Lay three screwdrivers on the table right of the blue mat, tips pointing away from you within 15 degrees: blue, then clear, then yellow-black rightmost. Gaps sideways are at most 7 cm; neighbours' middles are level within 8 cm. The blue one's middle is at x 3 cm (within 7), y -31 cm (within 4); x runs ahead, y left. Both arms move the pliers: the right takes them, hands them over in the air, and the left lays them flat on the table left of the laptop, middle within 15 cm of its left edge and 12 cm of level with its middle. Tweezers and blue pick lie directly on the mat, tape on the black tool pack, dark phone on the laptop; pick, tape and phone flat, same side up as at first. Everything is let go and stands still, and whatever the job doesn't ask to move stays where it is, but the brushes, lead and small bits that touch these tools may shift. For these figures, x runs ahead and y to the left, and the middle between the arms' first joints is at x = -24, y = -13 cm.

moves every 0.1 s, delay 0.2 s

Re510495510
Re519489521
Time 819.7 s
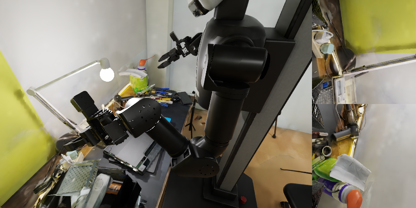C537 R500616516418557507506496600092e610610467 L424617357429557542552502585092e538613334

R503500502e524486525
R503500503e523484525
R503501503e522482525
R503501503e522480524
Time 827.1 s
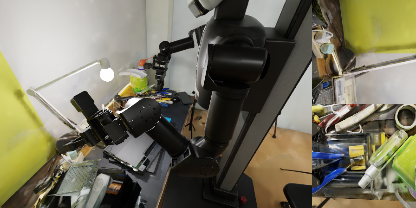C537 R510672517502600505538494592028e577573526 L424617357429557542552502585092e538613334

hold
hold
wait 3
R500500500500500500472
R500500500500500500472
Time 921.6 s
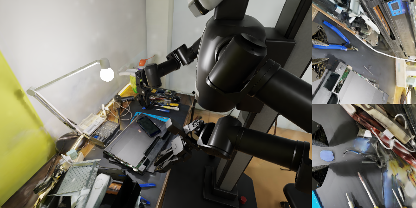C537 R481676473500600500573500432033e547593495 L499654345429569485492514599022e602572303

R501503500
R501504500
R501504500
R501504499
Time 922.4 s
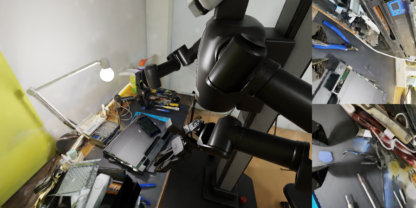C537 R480677473500600500573500432034e547594495 L499654345429569485492514599022e602572303

hold
hold
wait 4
R500500500500500500466
R500500500500500501466
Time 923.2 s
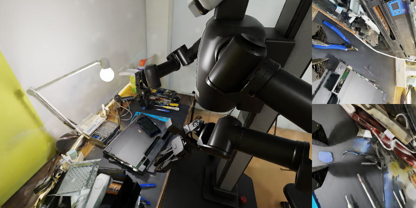C537 R480677473500600500573500432034e547594495 L499654345429569485492514599022e602572303

R501501500500500501475
R502501500500501500482
R502501501500501499482
R501501501500500499482
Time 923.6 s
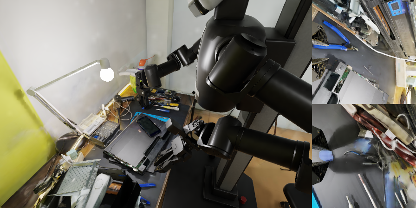C537 R479677473499600500573501432019e547594495 L499654345429569485492514599022e602572303

R501491501
R501481501
R498484502
R497494503
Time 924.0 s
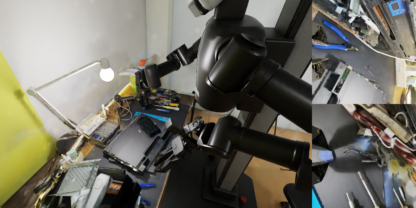C537 R480674472501600500573499432019e546593495 L499654345429569485492514599022e602572303

R500500502
R500500502
R500500502
R500500502
R500500502
R500500502
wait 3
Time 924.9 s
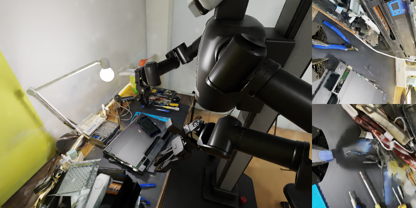C537 R480672473500600500573500432019e546592496 L499654345429569485492514599022e602572303

hold
R506499487500496500490
R513499473500492500490
R516499464499489500490
R509499474499492500490
R509500477500493500490
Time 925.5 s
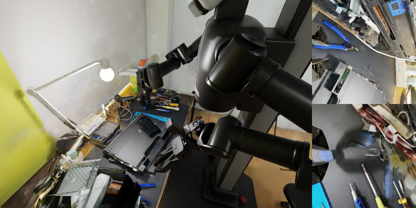C537 R484672465500600500579500438019e546592496 L499654345429569485492514599022e602572303

R509500477500493500490
R512502474499493499490
R508501480499495500490
R507501483499495500490
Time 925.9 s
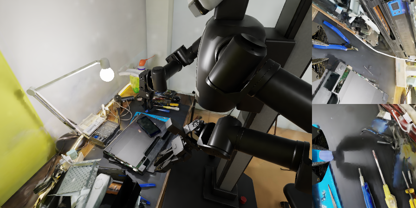C537 R487672457500600500584500446019e546594493 L499654345429569485492514599022e602572303

R506501486500496500490
R503500491
R502504494
R501506498
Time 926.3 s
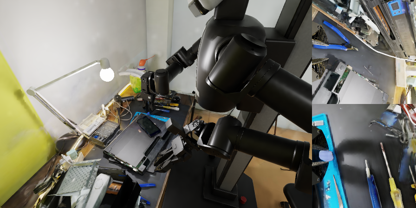C537 R489672452499600500587501450019e547596492 L499654345429569485492514599022e602572303

R500506497
R500505497e497498501
R500505497e496497501
R498503498
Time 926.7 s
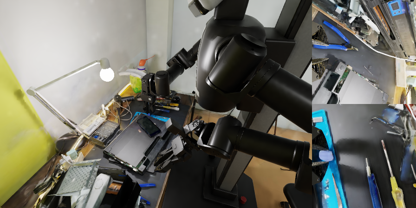C537 R490675452500600500586500450019e547597491 L499654345429569485492514599022e602572303

R499503499
R500501498
R500500498
R500500498
